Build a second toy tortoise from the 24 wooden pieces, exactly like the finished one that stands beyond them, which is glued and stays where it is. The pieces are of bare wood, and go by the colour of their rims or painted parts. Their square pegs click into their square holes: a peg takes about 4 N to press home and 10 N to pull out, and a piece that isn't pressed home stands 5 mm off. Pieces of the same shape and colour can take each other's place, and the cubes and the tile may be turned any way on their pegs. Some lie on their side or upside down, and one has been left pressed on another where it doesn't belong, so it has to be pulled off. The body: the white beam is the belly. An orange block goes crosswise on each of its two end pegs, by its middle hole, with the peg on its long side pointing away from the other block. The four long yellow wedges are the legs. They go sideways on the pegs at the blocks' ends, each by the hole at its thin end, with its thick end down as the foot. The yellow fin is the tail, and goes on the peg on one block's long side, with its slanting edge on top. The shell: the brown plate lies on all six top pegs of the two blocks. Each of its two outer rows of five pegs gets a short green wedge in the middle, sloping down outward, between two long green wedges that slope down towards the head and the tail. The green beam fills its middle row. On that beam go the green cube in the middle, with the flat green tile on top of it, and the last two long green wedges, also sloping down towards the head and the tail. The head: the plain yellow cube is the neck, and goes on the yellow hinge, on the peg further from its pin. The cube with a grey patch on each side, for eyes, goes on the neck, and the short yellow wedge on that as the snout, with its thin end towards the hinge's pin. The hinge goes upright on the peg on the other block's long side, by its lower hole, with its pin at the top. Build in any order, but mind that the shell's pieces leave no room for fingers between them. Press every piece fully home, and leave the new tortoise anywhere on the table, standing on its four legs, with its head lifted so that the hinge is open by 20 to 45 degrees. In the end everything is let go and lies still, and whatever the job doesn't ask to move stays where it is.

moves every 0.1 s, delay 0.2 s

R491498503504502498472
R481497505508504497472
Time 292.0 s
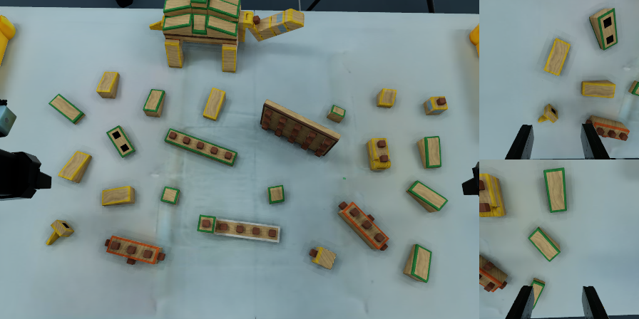C573 R604625274504600502600496497048e605572209 L414624276505600507600494507048e399579211

R463496509514505495484e496503487
R453494511519507492500e493506488
R443497512521506492500
R437502514522507494500
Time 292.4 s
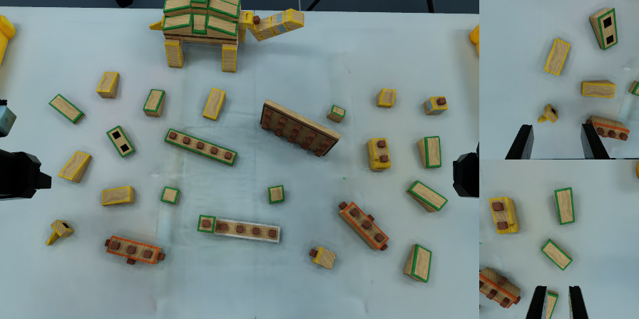C573 R594623278512598517599490488021e602574206 L414624276505600507600494507048e399579211

R433507515522506495500
R433509516522505496500
R433510515521505497500
R434511514521506496500
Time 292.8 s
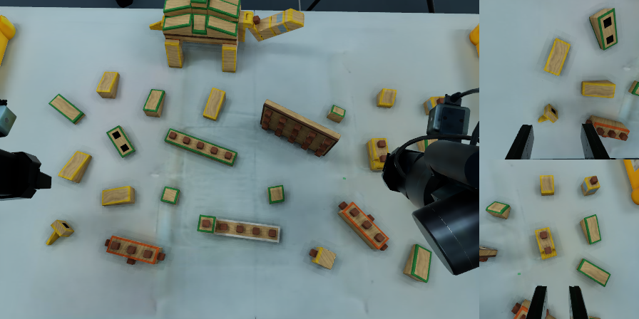C573 R571624285526586544595485472021e589583204 L414624276505600507600494507048e399579211

R434513514521505496500
R434515514522505496500
R440519513522504496500
R443522512522503497500e460504529
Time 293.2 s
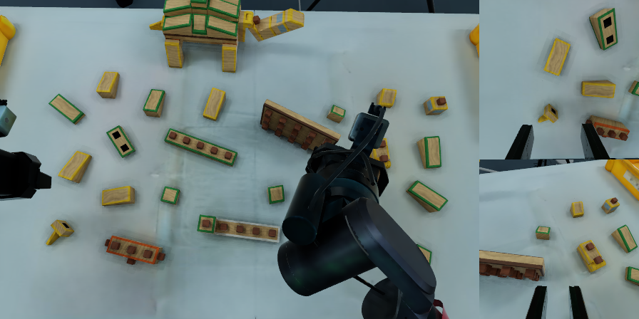C573 R546628292538565566590490458021e569592205 L414624276505600507600494507048e399579211

R457523510517502497500e469501534
R468518511514500496500
R484517505507501498500
R493515501
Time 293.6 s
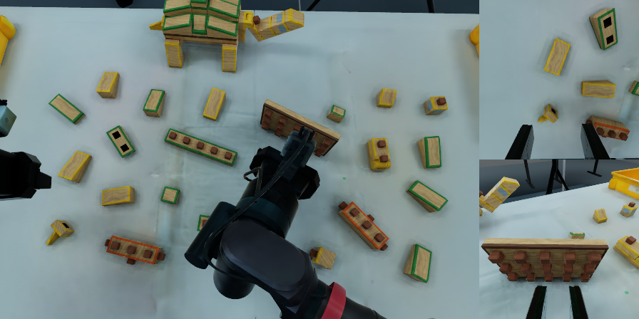C573 R527637296544543579587499452021e553594214 L414624276505600507600494507048e399579211

R499508501e501499513
R499502501e504499512
R499498503
hold
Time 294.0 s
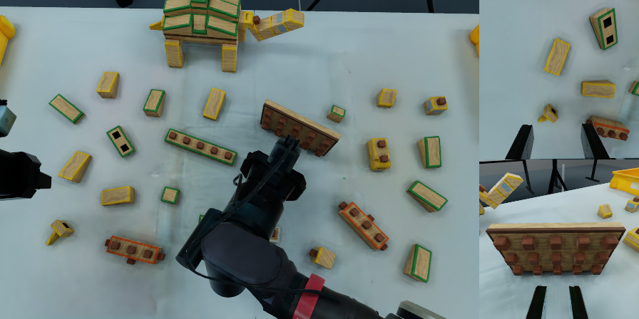C573 R524642297545540580587500451021e548593218 L414624276505600507600494507048e399579211

hold
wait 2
R504503506
R507505511
R509506515500499500500
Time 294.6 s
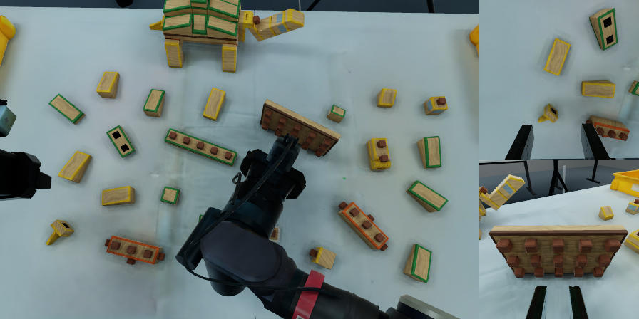C573 R523642297545539580587500451021e549593220 L414624276505600507600494507048e399579211

R508506516e507497519
R508505514e506496521
R505502514
R504503510
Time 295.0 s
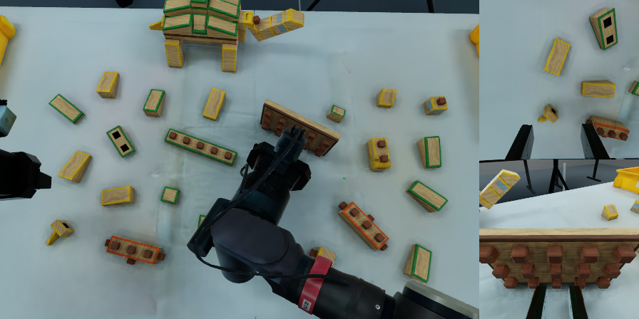C573 R527645303544540580587500452021e551592224 L414624276505600507600494507048e399579211

R504504508
R503503506
R502502505e502497512
R501501503e502497511
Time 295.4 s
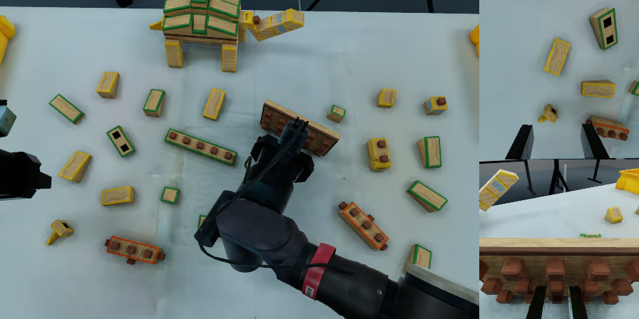C573 R529646306544539581588500452021e551591228 L414624276505600507600494507048e399579211

R500498503
hold
hold
R500500500500500500479
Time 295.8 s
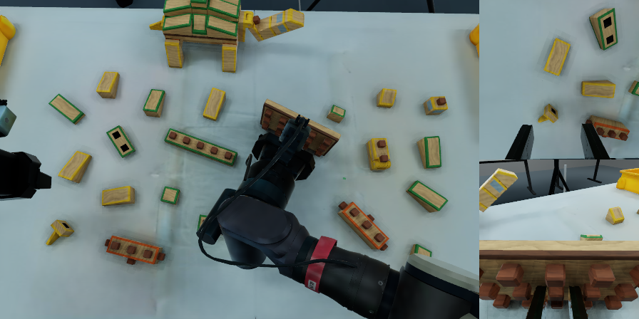C573 R529647307544539581588500452021e552591231 L414624276505600507600494507048e399579211

R500500500500500500479
R500500500500500500488
R500500500500500500487
R500500500500500500487
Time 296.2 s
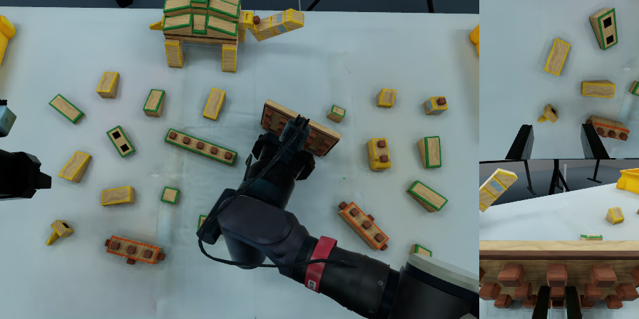C573 R529647307544539581588500452013e552591231 L414624276505600507600494507048e399579211

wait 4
R500490500
R500479500
R500473500502503507490
R501473499503506514490
R501479497504511524490
R501486496505514532490e513501494
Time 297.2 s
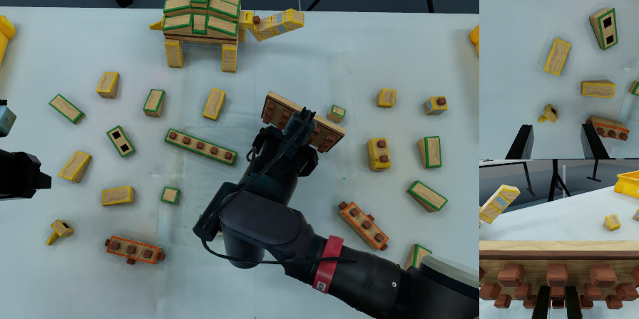C573 R529640308544540580587503451013e556591231 L414624276505600507600494507048e399579211

R501491496505517535490e510501493
R502492497505518534490
R501495496504520533490
R500497495503522533490
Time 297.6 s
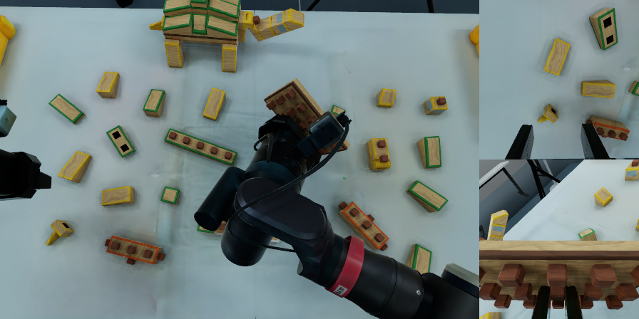C573 R529633306539553575562545436014e560591228 L414624276505600507600494507048e399579211

R499499495502524532490
R500501495502525531490e496501496
R499503495501525531490e500500499
R501501497501524530490
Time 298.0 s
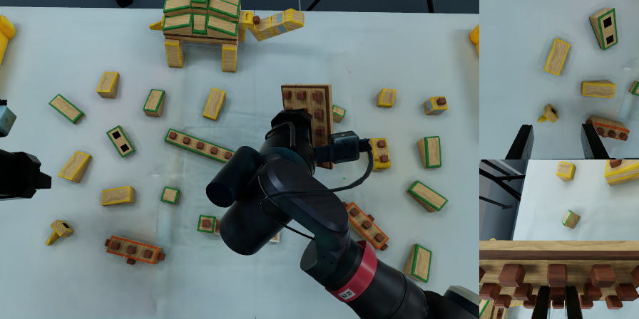C573 R530632305535565567518566427014e558593223 L414624276505600507600494507048e399579211

R501501496502525530490
R499502495501526530490
R499504495500526530490e501501494
R500505495500527529490e505500497
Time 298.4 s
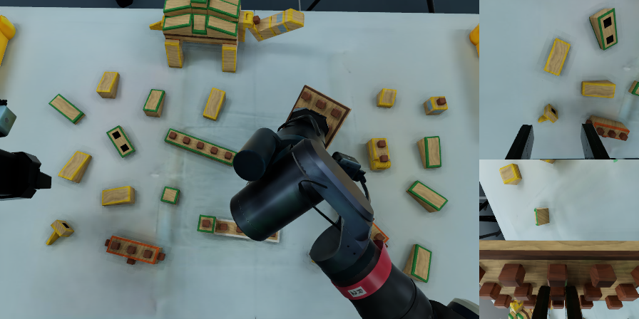C573 R530633303524578557456561435014e557593219 L414624276505600507600494507048e399579211

R503507497498528526490
R501510496496529526490
R499512496495529524490
R500514496494529522490e496500500
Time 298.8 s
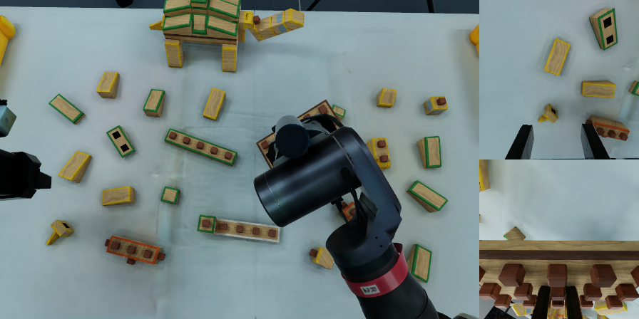C573 R529635301512586549414533462014e556593217 L414624276505600507600494507048e399579211

R500516497495523518490e505500504
R503516499496517513490
R501516499498510507490
R500516499499503502490
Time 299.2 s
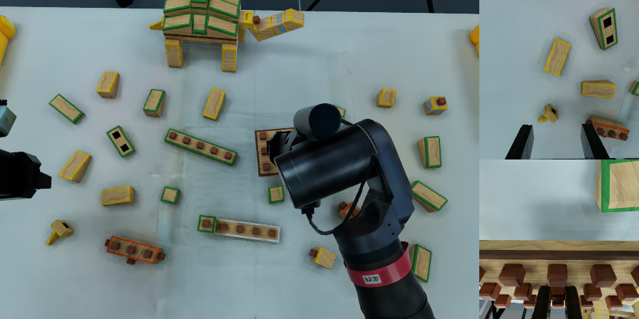C573 R529640299503591541400506493014e553594216 L414624276505600507600494507048e399579211

R500510499e514500505
R500504499e514500505
hold
hold
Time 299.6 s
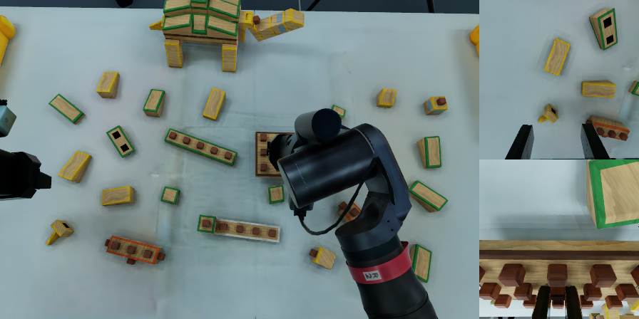C573 R529646299500592539400500502014e554594216 L414624276505600507600494507048e399579211

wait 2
R500507501
R500513501
R500513500
R500510500e517498509
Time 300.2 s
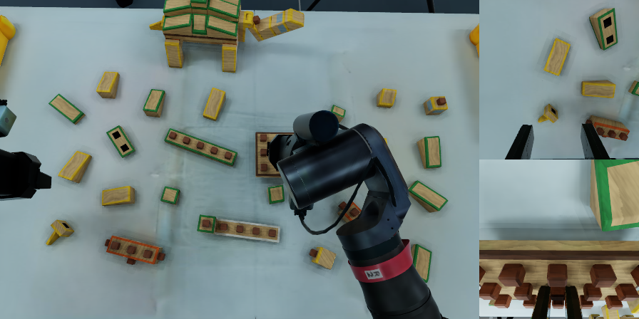C573 R529648299500592539400500501013e556593217 L414624276505600507600494507048e399579211

R500507500e522497511
R501504501
hold
Re505499503
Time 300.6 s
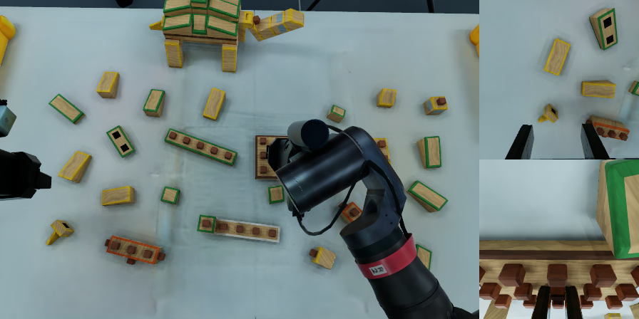C573 R529652299500592539400500501013e561593219 L414624276505600507600494507048e399579211

Re505499503
hold
hold
hold
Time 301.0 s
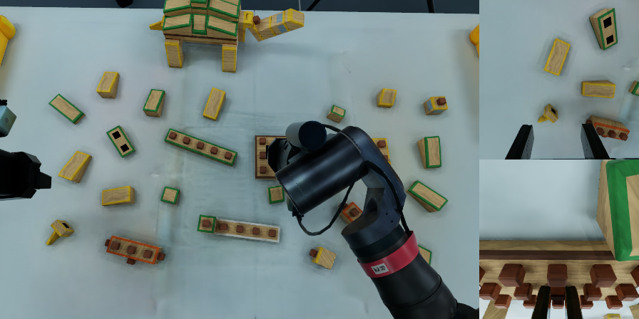C573 R529652299500592539400500501014e562593220 L414624276505600507600494507048e399579211

R500500500500500500514 L508498498499494498500
R500500500500500500508 L517497497498489497500
R500489498500500500506e514497507 L532495495497481495500e498499505
R500479496e518496508 L543494492496474493500e495496507
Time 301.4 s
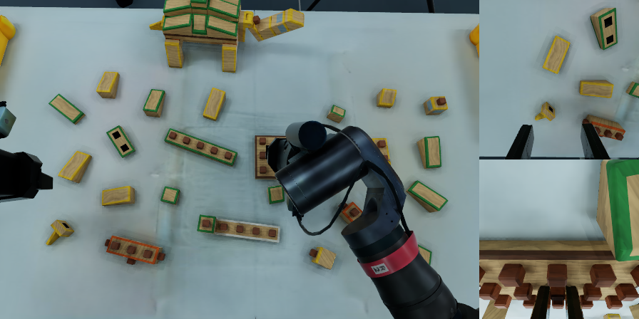C573 R529652299500592539400500501019e563592220 L416623276506600506599493514048e399580212

R495474488499487499500 L552498490494472493500
R488476478497476500500 L558504489493470492500
R484481469497467501500 L563508488492470492500
R481486463498462501500 L563509488492471492500e523515507
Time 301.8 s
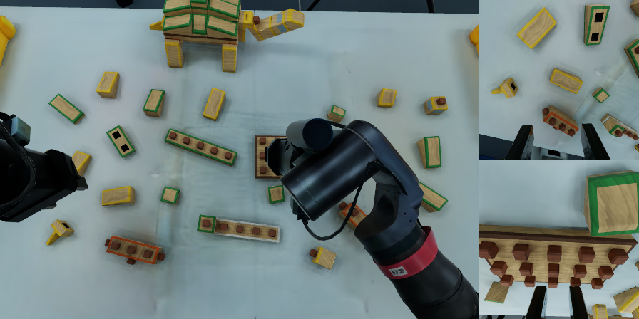C573 R527644296496593537401500489022e569591222 L434622272514599502584487553048e401581214

R478491459500461502500 L563511488491471492500e529517504
R476493457501461504500 L562513488491471492500
R477496456502460504500 L558518489490471492500
R477497457503460504500e517493496 L554521489489471493500
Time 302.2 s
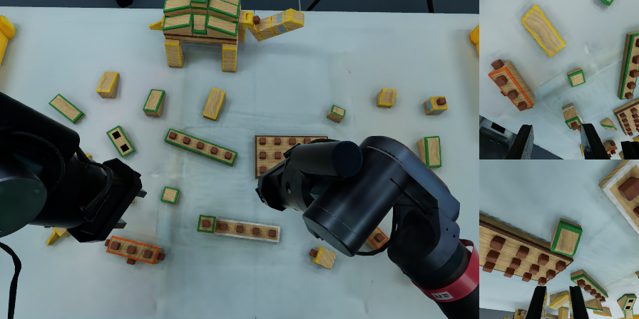C573 R517638281474592528421497439022e580588221 L459627266524597499550489586048e412588216

R479501461504463506500e514494495 L543520490491479495500e518506496
R480504464505465508500 L536517492494487496500e505501502
R480511475504475505500 L521513495497495499500
R476514486503484503500 L516509497
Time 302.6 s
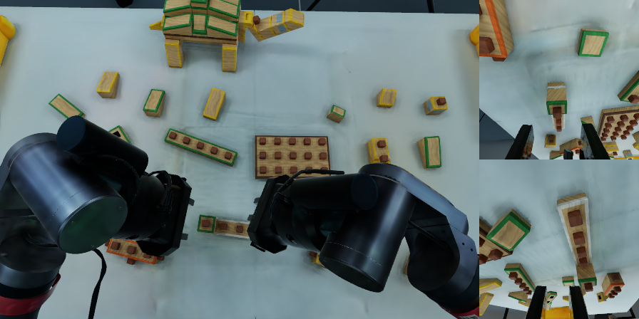C573 R507637265455588513468497405022e587585220 L479634262533594497515498599048e424593213

R477511495502492502500 L509504499e492498510
R482508499 L504501500e485496512
R491504501 L498501501
R497501500e495503496
